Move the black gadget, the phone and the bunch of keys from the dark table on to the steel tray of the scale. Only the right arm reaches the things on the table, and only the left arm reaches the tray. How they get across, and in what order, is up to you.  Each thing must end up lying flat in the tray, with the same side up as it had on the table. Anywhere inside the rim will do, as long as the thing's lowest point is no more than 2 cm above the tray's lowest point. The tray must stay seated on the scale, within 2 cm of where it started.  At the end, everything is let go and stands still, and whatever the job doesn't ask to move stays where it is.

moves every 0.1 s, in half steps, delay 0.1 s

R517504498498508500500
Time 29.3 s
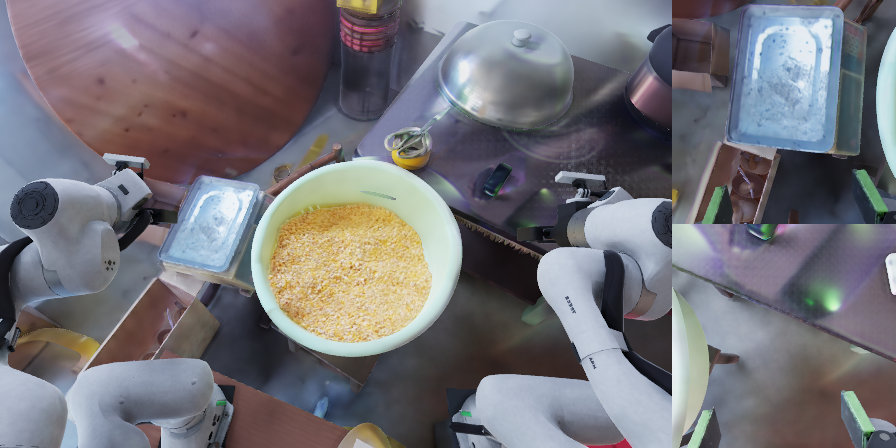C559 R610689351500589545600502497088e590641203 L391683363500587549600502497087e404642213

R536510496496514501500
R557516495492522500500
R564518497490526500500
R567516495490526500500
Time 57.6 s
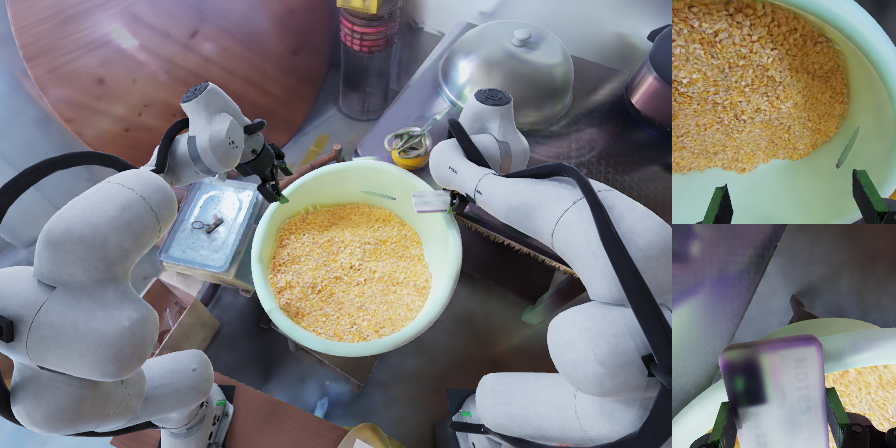C559 R568711390500600500503500400066e588615275 L466702396542591500504498600087e411616282

R433496505 L550490495500496502500
R433494507 L550490495
R435494507 L548492495500496502500
R433494507 L550492497498494500500
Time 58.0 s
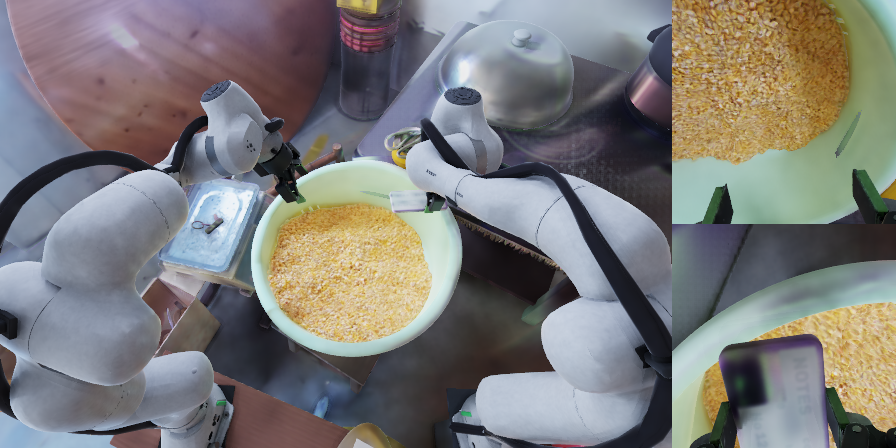C559 R554710391499600500504500400066e587616278 L477700394541591501502499600087e412616282

R433496507500498498490 L548492497
R433494507 L550490497500496500500
R435494507 L550490495
R435494507 L550492495500496502500
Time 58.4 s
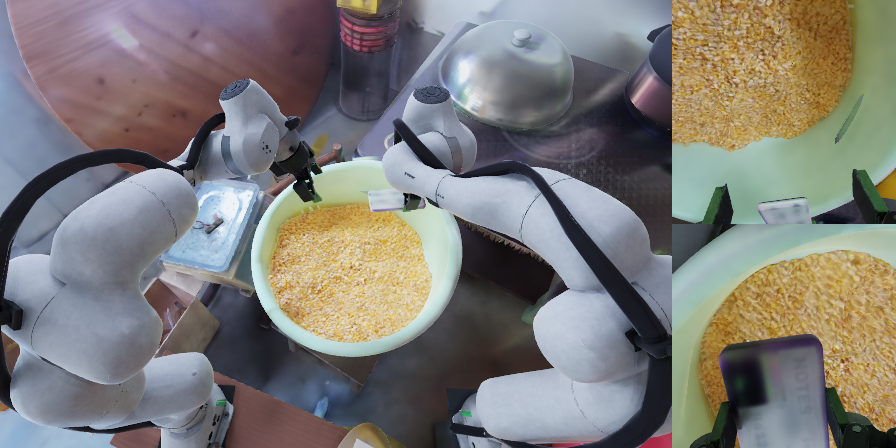C559 R539710391500600500505500400066e585617283 L487697393542591501499499600087e413617284

R443496505 L548492497
R455494506500498500490 L544492498500496502500
R476496505 L529496499
R486496505 L523498499
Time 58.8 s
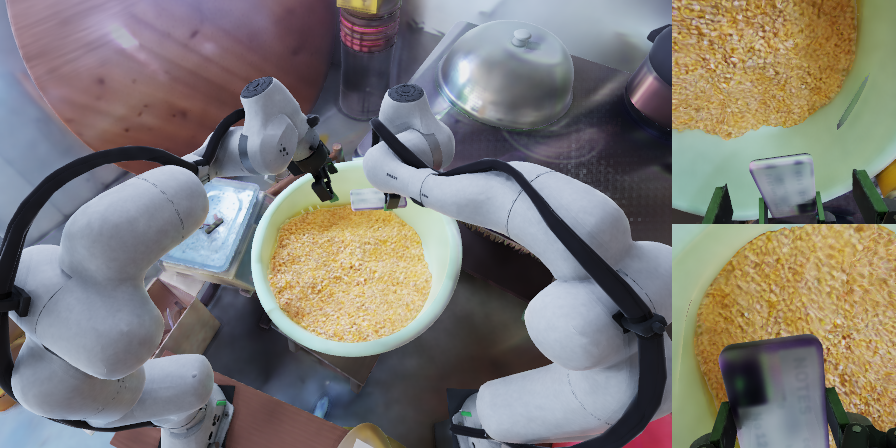C559 R528709392499600500506500400066e583618287 L497696392541591502497500600087e413617287

R491498502 L522498501500496500500
R489496502 L523498499
R491498502 L515498499
R489498504 L512498501
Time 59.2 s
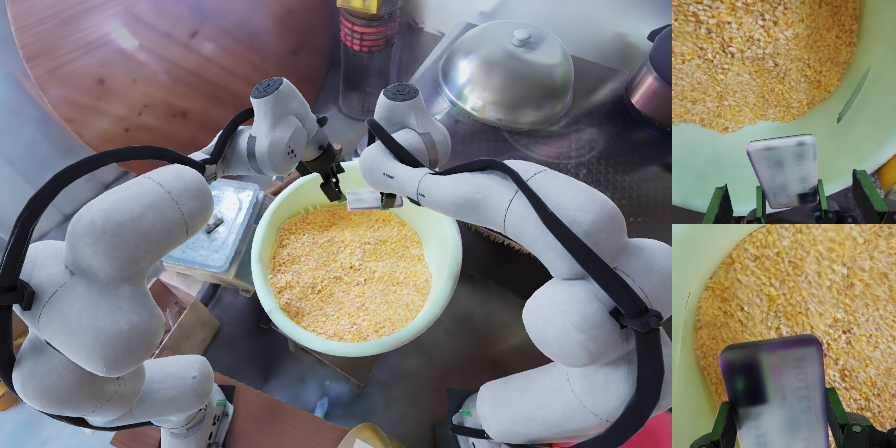C559 R526709392499600500506500400066e583619288 L501695392541591502495500600087e414617288

R491498502 L510498500
R493496503 L513500499
R495496503 L510498500
R493498503 L512498501
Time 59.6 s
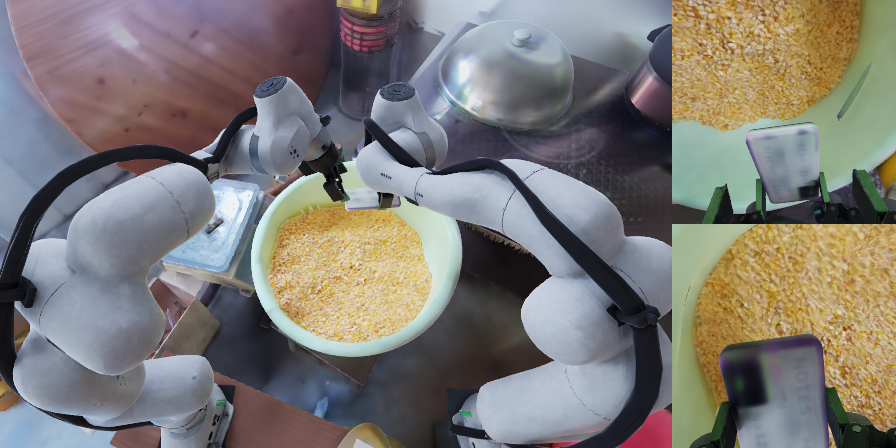C559 R525709392499600500506500400066e583619289 L503694391541591502495500600087e414618289

R491498502 L512498501
R491496502 L513500499500498500500
R493496503 L510500500
hold
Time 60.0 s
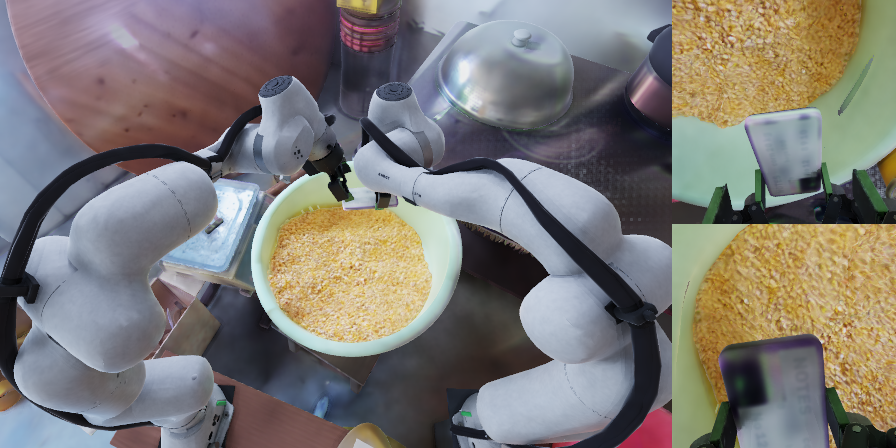C559 R523709392499600500506500400066e582619290 L505694391541591502494500600087e414618290

hold
hold
hold
hold
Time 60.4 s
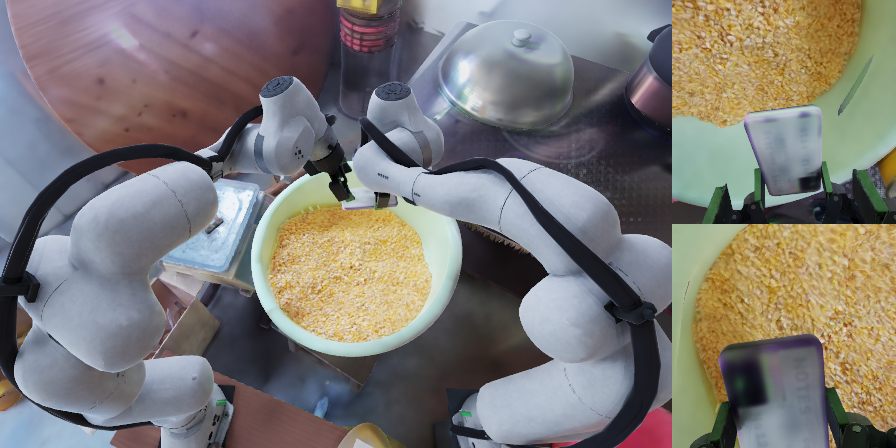C559 R523709392499600500506500400066e582619290 L506694391541591503494500600087e414618290

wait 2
L508516500500500502500
L516530500501500504500
L522538501
L518532502
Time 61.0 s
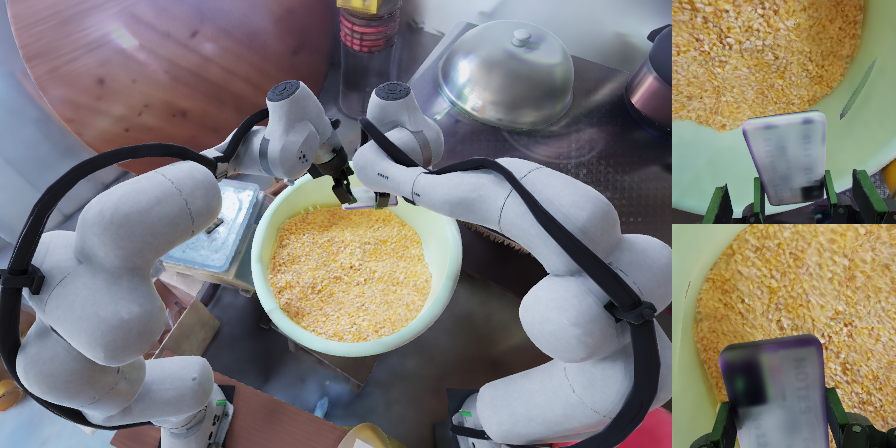C559 R523709393500600500506500400066e582619290 L508698391539592503494500600087e414618292

L510526500
L508520500
L508516500
L504508501
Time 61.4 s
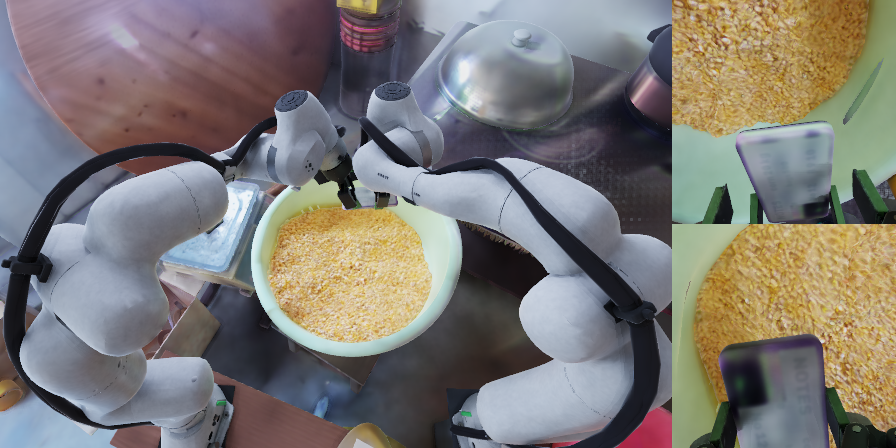C559 R523709393500600500506500400066e582619290 L510703392539592503494499600087e414619295

L504510501
L504510499
L504512499
L504512501
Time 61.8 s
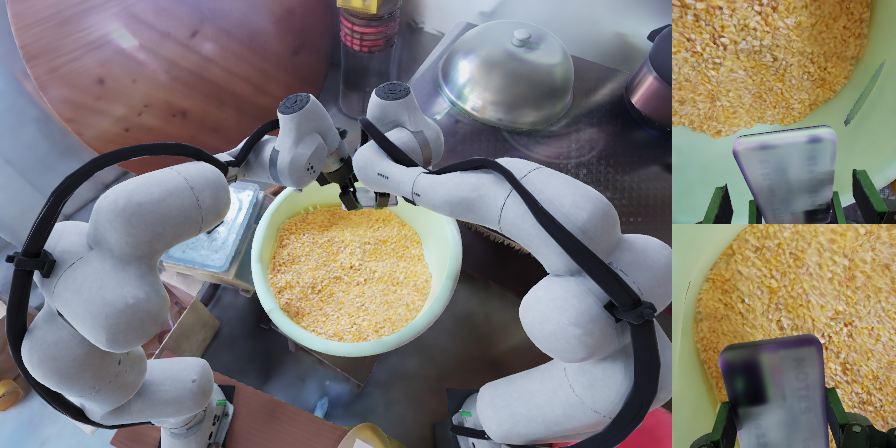C559 R523709393500600500506500400066e582619290 L511705392539592503494499600087e414620297

L504512501
L504510499
L502504499501500502460
L500498500501500502460
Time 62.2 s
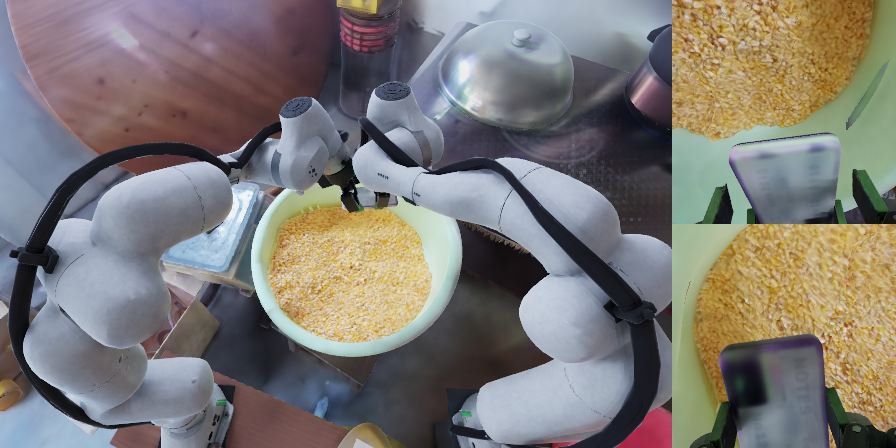C559 R523709393500600500506500400066e582619290 L512707392539592503494499600086e414620298

L500498500500500500460
L498500500500500500460
L498502500500500500460
L498500500500500500460
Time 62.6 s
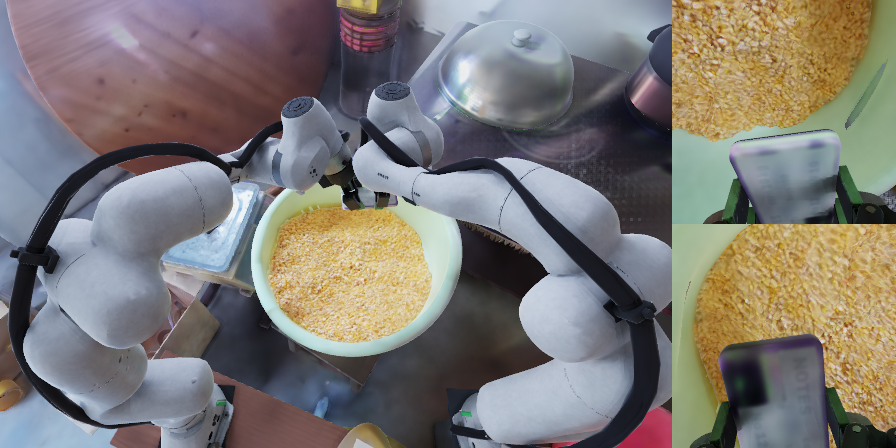C559 R523709393500600500506500400066e582619290 L512707392538592503494499600066e414620298

L498500500500500500460
R500498500500500500518
R502498500500500500518
R502498500500500500518
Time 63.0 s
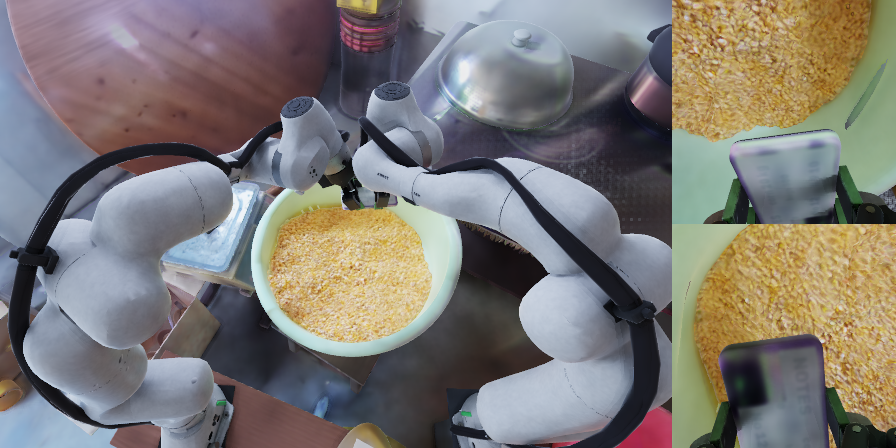C559 R523709393500600500506500400066e582619290 L512706392538592504494499600066e414620298

R502500499500500500512
R509496498 L486496499
R518488500 L466498498
R533476502 L439502504
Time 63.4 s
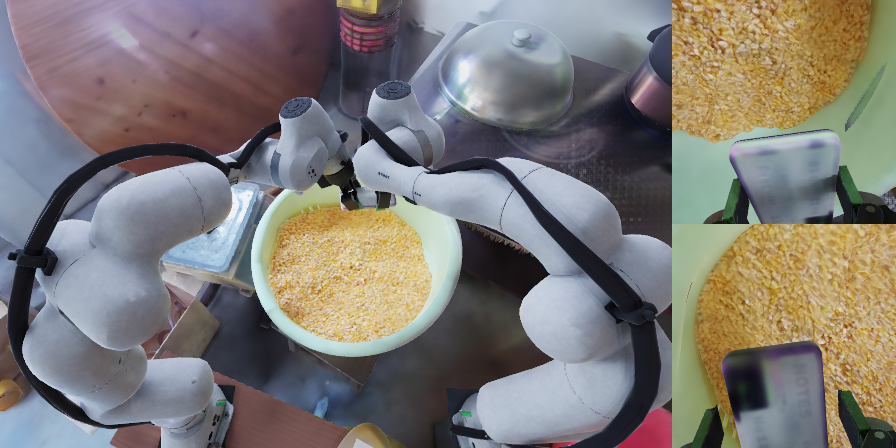C559 R524708393500600500506500400084e583619290 L510707392538592504494499600066e414620297

R541472501498498500500 L435502507500504500490
R546480507498494500500 L433504515
R547490511500492500500 L436506520500506498490
R548504515500490502482 L435506522500506498490
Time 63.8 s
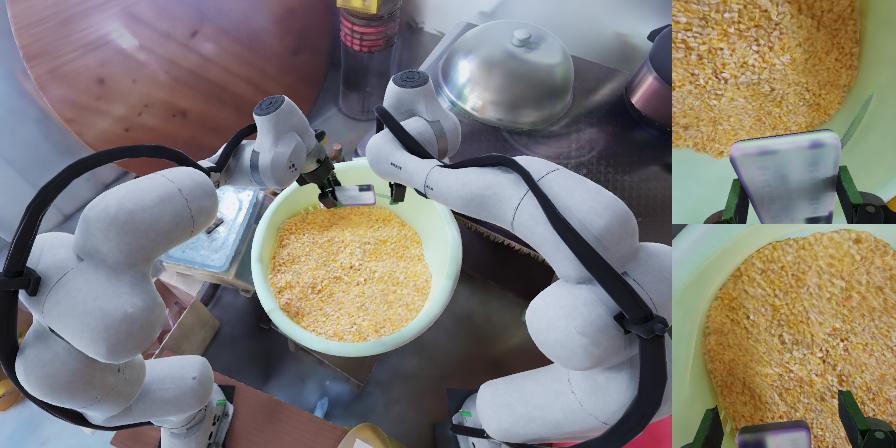C559 R533703394500600500509500400084e584618287 L496707394538592503496498600066e413618292

R548508515500488502482 L436506520500506498490
R546510515500486500485 L438504520
R545510517500486500495 L438504520500506498490
R547510517500488500500 L436506520500506498490
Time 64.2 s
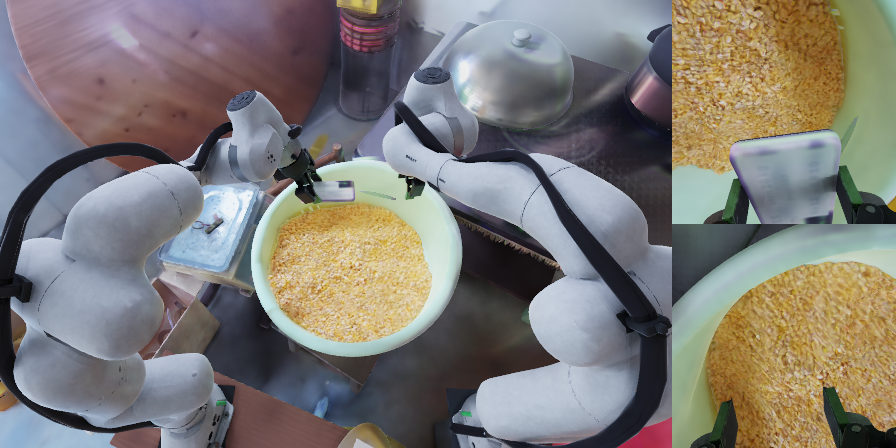C559 R543704397500600500518499402066e586618287 L483709399539592502500497600066e411618291

R549510518502488500500 L435506522499506498490
R547510519502486500500 L438506520499506498490
R545510517500486500500 L439506523500506498490
R549508518500488500500 L437506524500506498490
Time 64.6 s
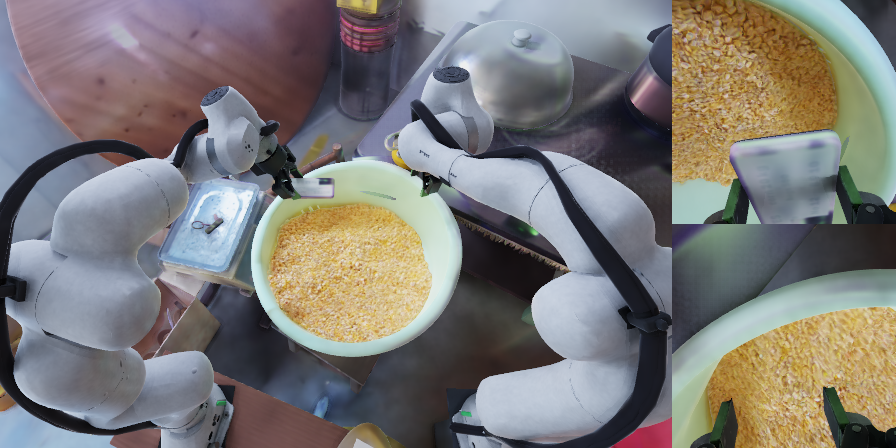C559 R553706401500600500528500404066e587618287 L469710404541591501504497600066e409618292

R547510519500488500500 L440506521
R547510519500486500500 L439504523499506498490
R547512519500486500500 L439506525500506498490
R549510520500488500500 L437508524500506500490
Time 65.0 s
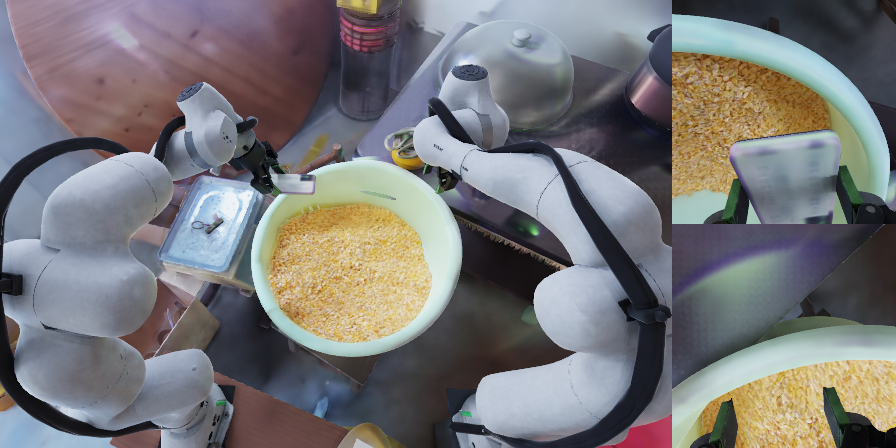C559 R563708404500600500537500407066e589618289 L455711409542591500507497600066e406618295

R547510519500488500500 L437510522500506500490
R547508519500486500500 L440514521498506500490
R546510521500486500500 L437518522499506498490
R546510521500488500500 L437522524500506498490
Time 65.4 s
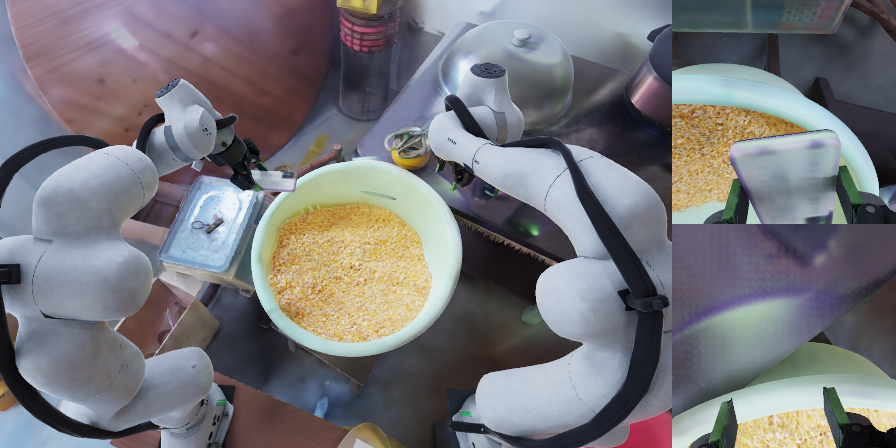C559 R573710407500600500546500411066e591619291 L442714413542591499511496599066e402620299

R547510519500488500500 L439522523500506500490
R549510520502486500500 L442526521500506500490
R549510520502486500500 L445528522498506500490
R547512519500488500500 L444534522499506498490
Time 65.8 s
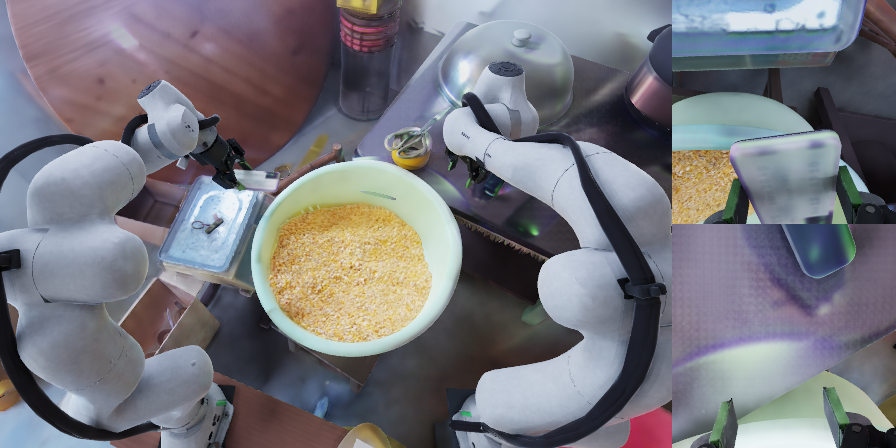C559 R583712411500600500554500416066e593620294 L429719418543590497515496599066e398622305

R547510519500488500500 L446536520
R547510519500486500500 L448538521500504500490
R547508519500486500500 L450540519500506500490
R547510519500488500500 L450542519
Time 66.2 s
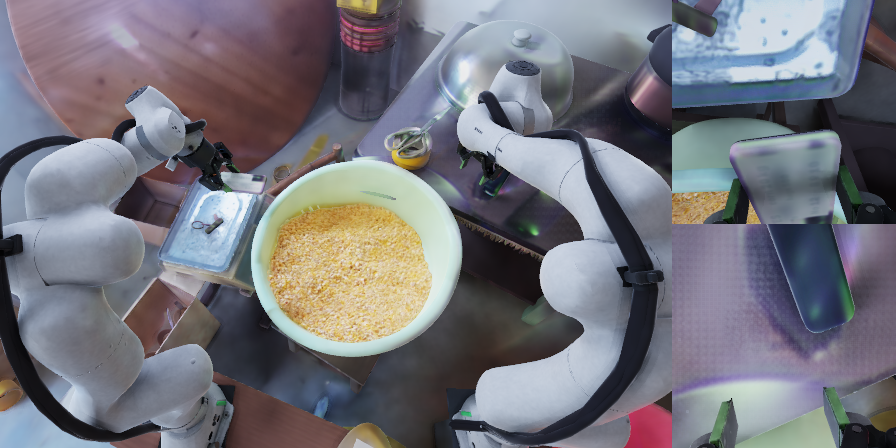C559 R593713414500600500562500422066e596621297 L418727422543590496518496598066e393625312

R549510520500488500500 L448546519500504498490
R549510520500486500500 L450544519
R548508522500486500500 L452542520500504500490
R547510519500488500500 L450542519500506500490
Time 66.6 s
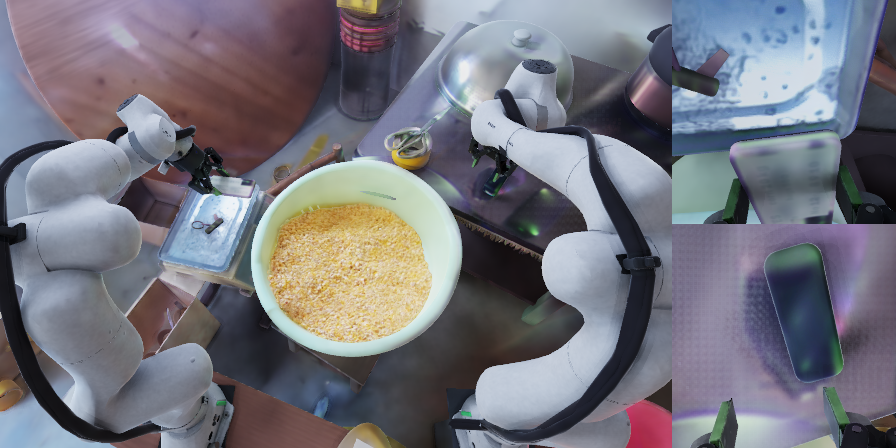C559 R603715418500600500569500428066e598623300 L407736426544590495521495598066e389630318

R543510516500488500500 L455540518
R528506511500492500500 L471526512499504498490
R520504511500494500500 L479518509
R517504508498494500500 L480516508
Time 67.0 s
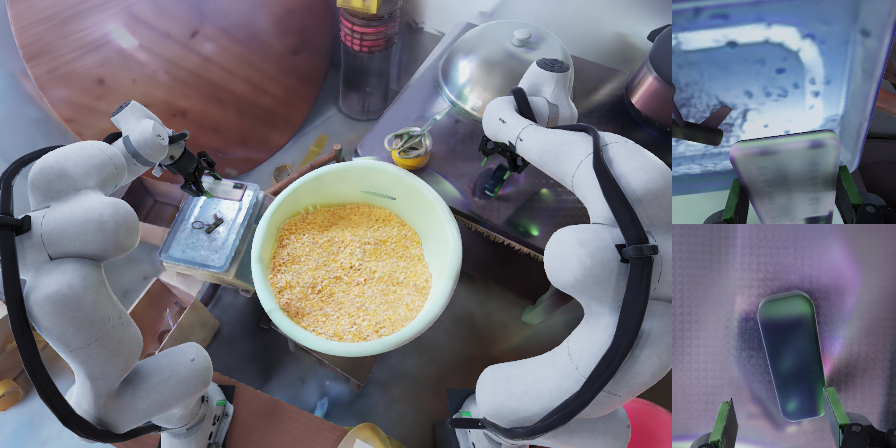C559 R611717421499600500574501433066e601625304 L399743429544589494524495597066e385635323

R520504509 L476520507
R511504505 L487514503
R511502505500496498500 L491506504500502500490
R513502505 L491508504
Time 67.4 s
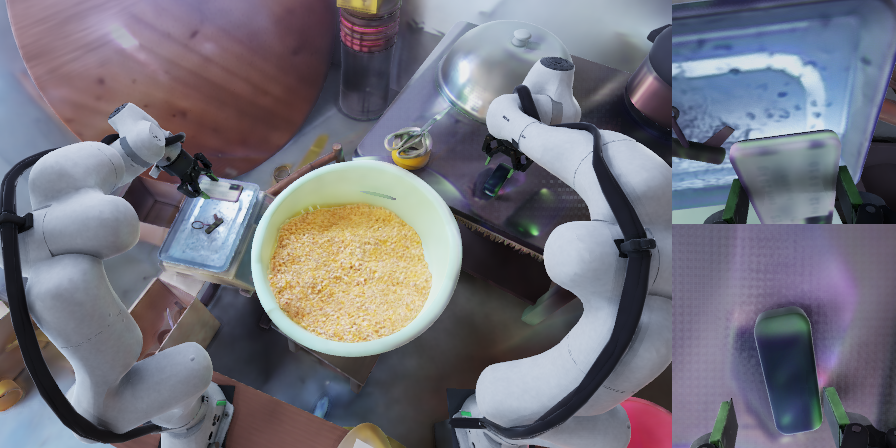C559 R614717422500600499576500435066e602626305 L396746430545589494524495597066e383637326

R511502505 L493508503
R511504507500496500500 L493508503
R511504507 L491506502
R513504507 L491508504
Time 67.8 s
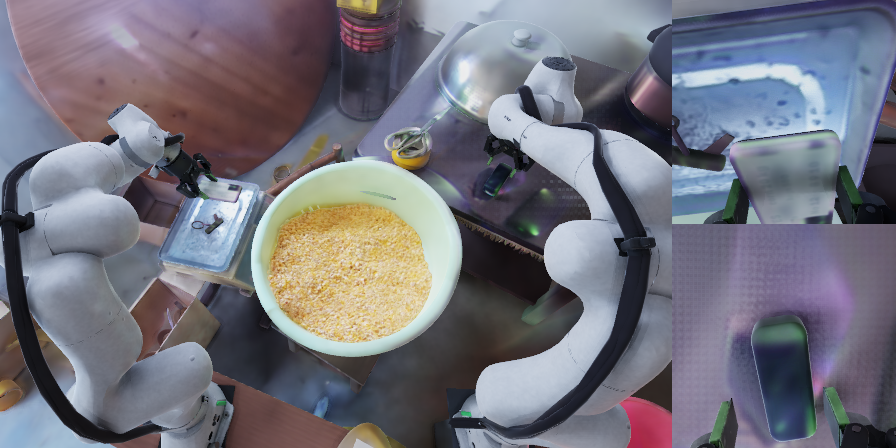C559 R616718423500600500578500437066e602626306 L394747430544589494524495597066e382638326

R513504505500496500500 L491510504498502500490
R511504505 L491508504
R509502504 L491504502
R503502503 L496502499
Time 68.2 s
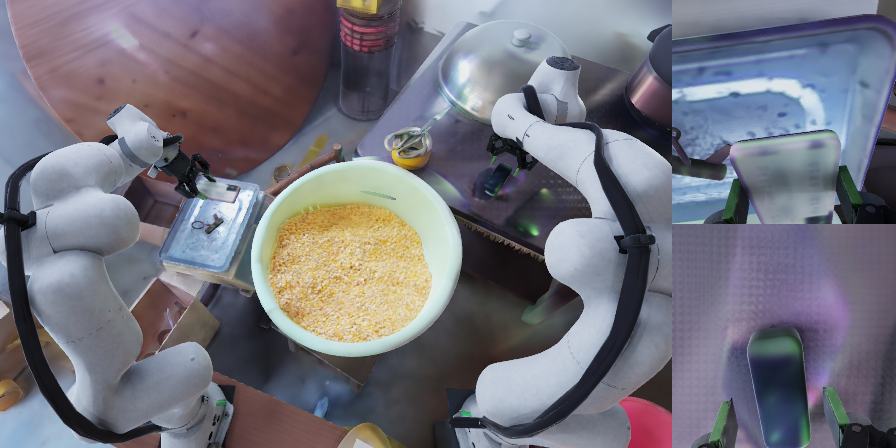C559 R618718424500600500579500439066e603627307 L393749431544589493525495597066e381640328

hold
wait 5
R501512502 L500512500
R505522505 L500524500
R506538508 L501540502
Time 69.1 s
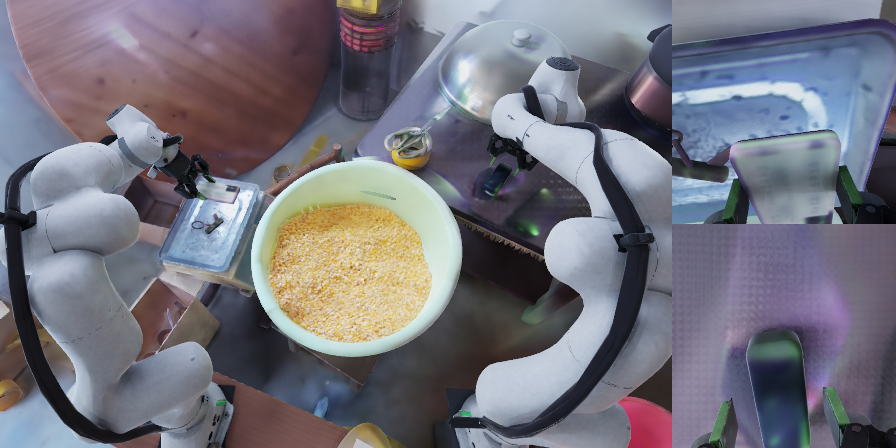C559 R618719424500600500579500439066e603628307 L392750431545589492525496597066e381640328

R506544508 L501546504
R501538502 L501536502
R500528500 L500526502
R500516500 L498516500
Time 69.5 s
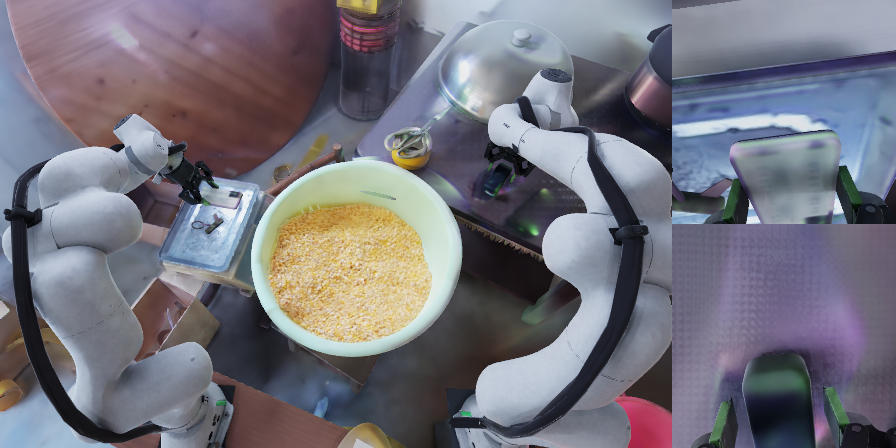C559 R619728425500600499579500439066e604630310 L393758431545589493525495597066e380643331

R502516500 L500518500
R502510500500502500460 L500514500502502500517
R500504500500502500460 L500506502502502500517
R500496500502500500460 L500500502500500500517
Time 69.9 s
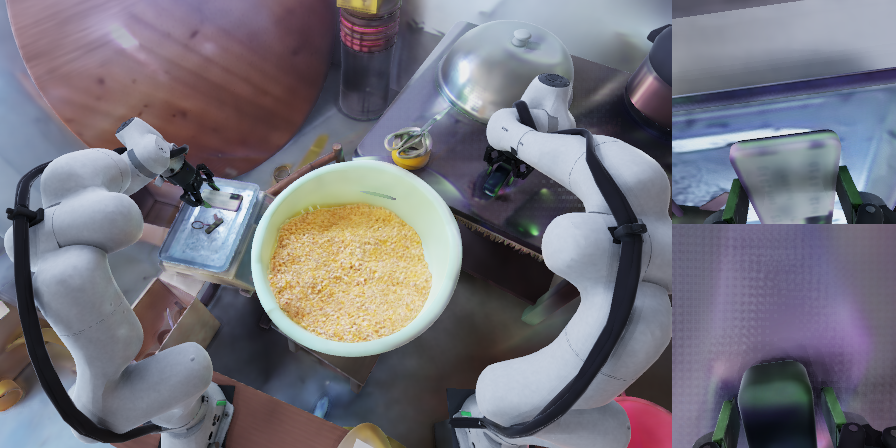C559 R619730425500600499579500438058e604630311 L393760431545589493526495596068e380644332

R500498500502500500460 L500500500500500500512
R500484498500500500460 L492486500
R498470500500500500460 L483470502
R494442499500502500460 L493436496500498500500
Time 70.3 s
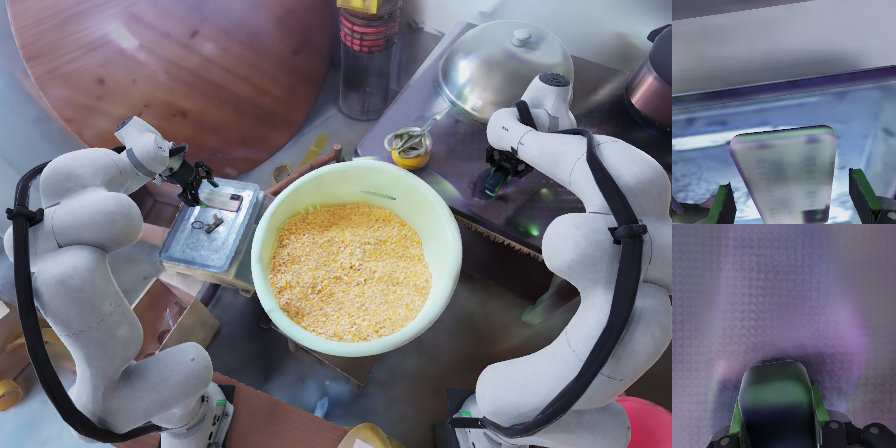C559 R619728425500600500579500438045e604629310 L392758432545589493526495596083e380643331

R489426495 L509420490
R478440491500504502490 L537430482498496501483
R470464489500508502490 L552454479498494501483
R467482490500508500490 L560470479500494500485
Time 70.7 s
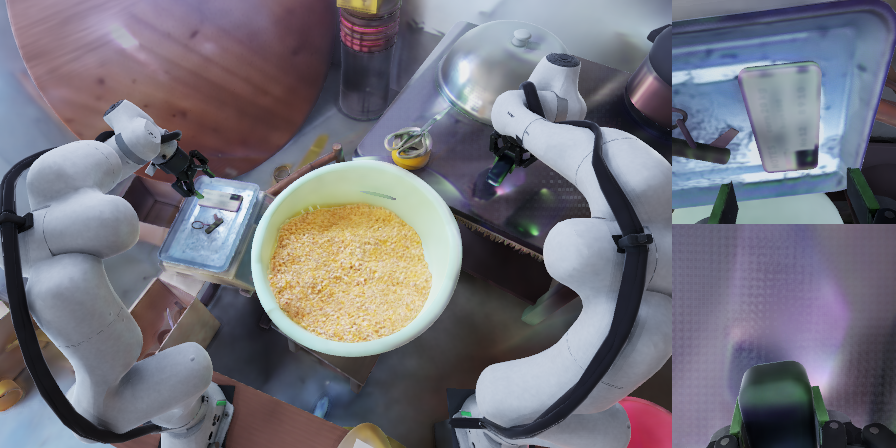C559 R616716424500600500577500436045e602627307 L395744430544589493524496597076e383637325

R479486493 L534482487502496500494
R480488491500506500490 L530476485
R472496489500508500490 L543472483500496500500
R460496488500508500490 L560460479498494500500
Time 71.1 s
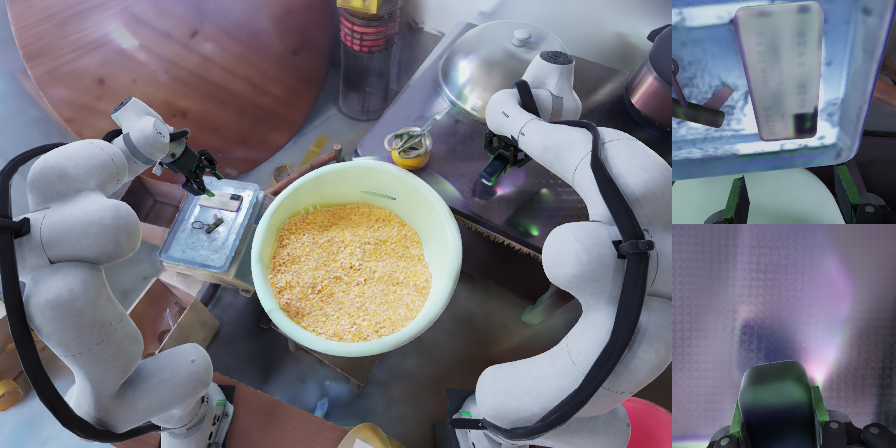C559 R611714422500600499574500433045e601625305 L404738427544589494522495597065e387632320

R473494492502506500490 L536472486
R480496491502506500490 L532478487500496502500
R474498490502508500490 L543474483
R460496486500510500490 L563458478500496502500
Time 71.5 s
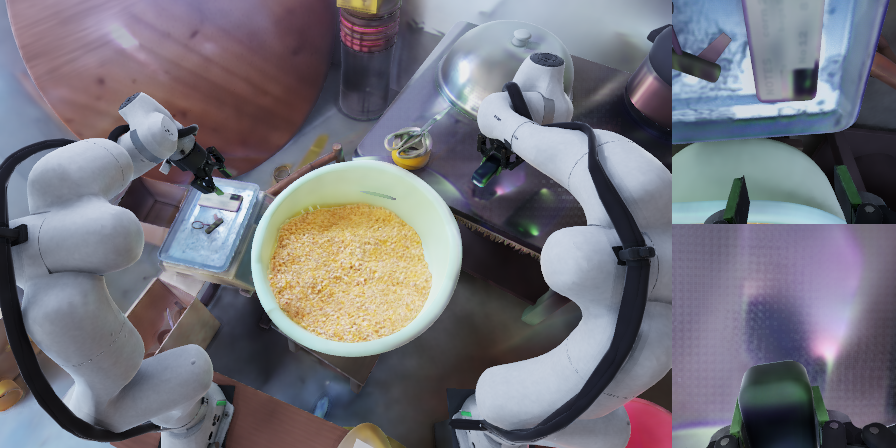C559 R606714420500600500571500429045e599624303 L413732423544590495519496598065e391628316

R473494492500506500490 L536472486
R479496493500506502490 L529480488500496500500
R474496490500508502490 L540474487500494498500
R460496486500508500490 L560458479
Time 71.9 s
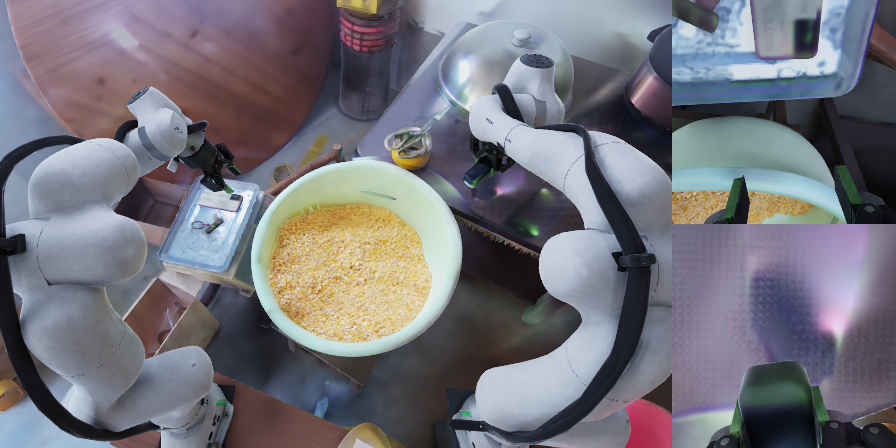C559 R600713418500600499567500425045e597623301 L422725420544590496517497599065e396624310

R451494482502512499490 L559458477500496502500
R449494482502514500490 L554464480498494501500
R468496486500508500490 L531482489
R468496488500508500490 L532480487
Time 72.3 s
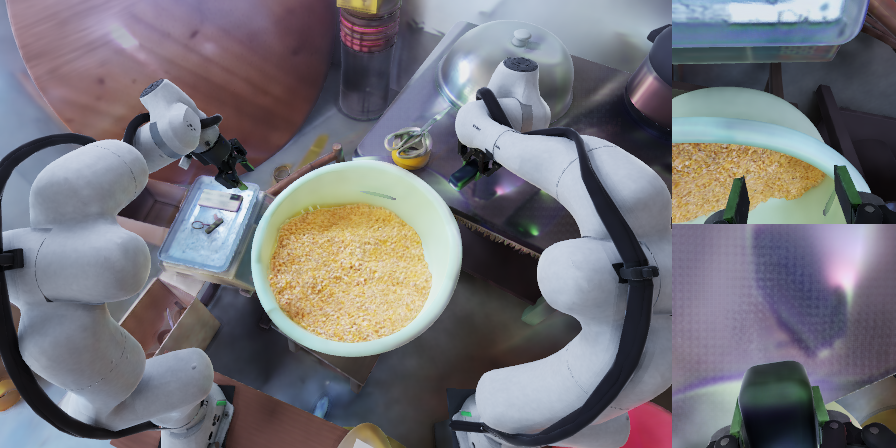C559 R590712415500600500561500420045e595621297 L433717416543590497514497599065e400621304

R458496486500512500490 L541478483500496500500
R439494479502514500490 L560466479500494500500
R441492480502514500490 L559468477500494502500
R449494482500514500490 L552476479500494500500
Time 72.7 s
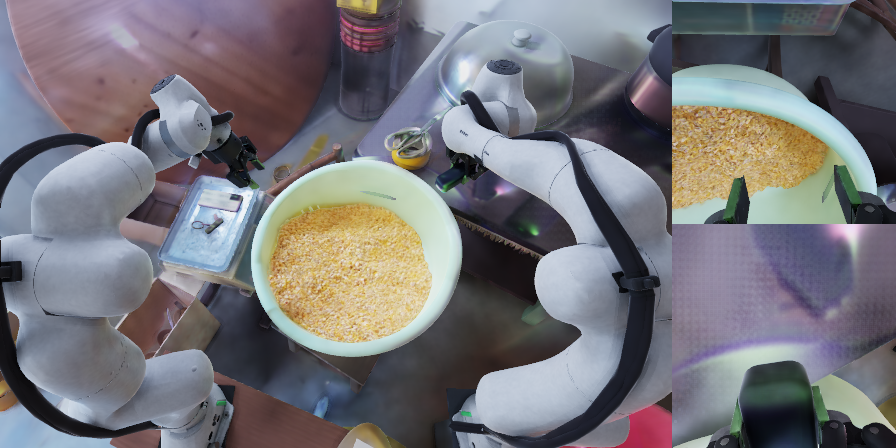C559 R580711412500600500554500416045e592620295 L443711413543590498511497599065e403619299

R444496483500514500490 L556476480
R443494480500514500490 L558476479500494500500
R445492479502514500490 L560478481500494502500
R445494481502512500490 L560482481500494502500
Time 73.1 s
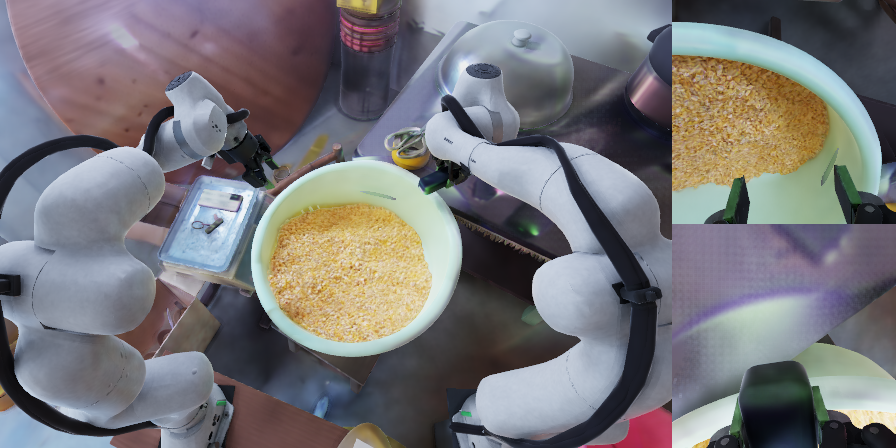C559 R570711409500600499546499411045e590619293 L453706409543590498508498600065e406618295

R443494480500512500490 L558482479
R445494481500514500490 L556484478500494500500
R447494481500514500490 L560484479500494500500
R445494481500514500490 L560486479500494500500
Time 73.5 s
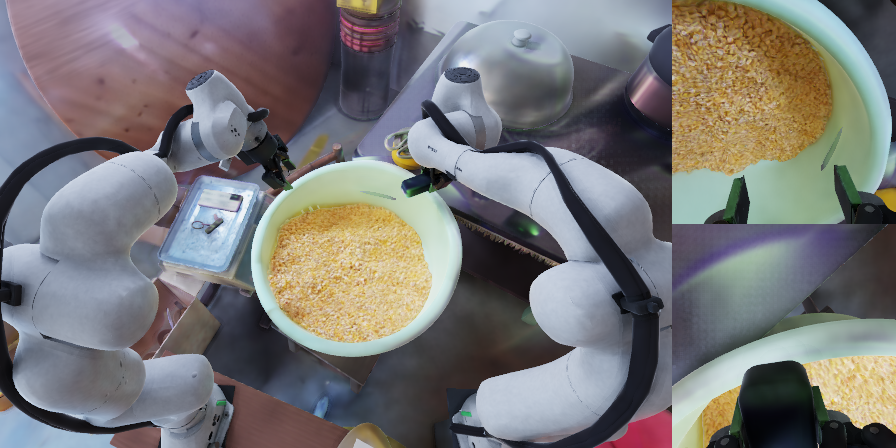C559 R557710404500600500536500407045e588619291 L468701404542591500504498600065e408617291

R443494480500514500490 L560486479
R445492481502514500490 L560486481500494502500
R447492481500514500490 L560486481500494502500
R447494479500514500490 L560484481500494502500
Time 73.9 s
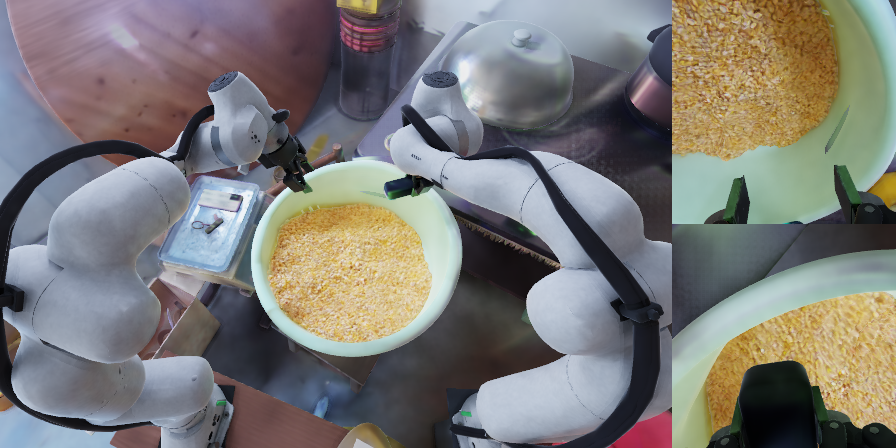C559 R546709400500600500526500403045e586619289 L481698400542591501501499600065e410617289

R445494481500514500490 L558484481
R444494483500514500490 L560484481500494500500
R450494484500512500490 L556488482500494500500
R467496492500508500490 L535494490
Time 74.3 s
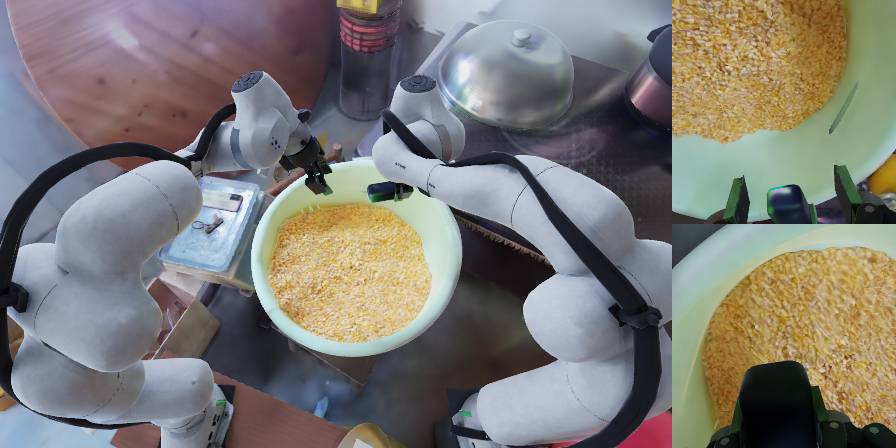C559 R534708396500600500516500401045e584619289 L493695395541591502497499600065e412617288

R477496494500506500490 L526494494500498502500
R479498495500506500490 L526494496
R475496494500506500490 L531494491498498500500
R479496495 L522496495
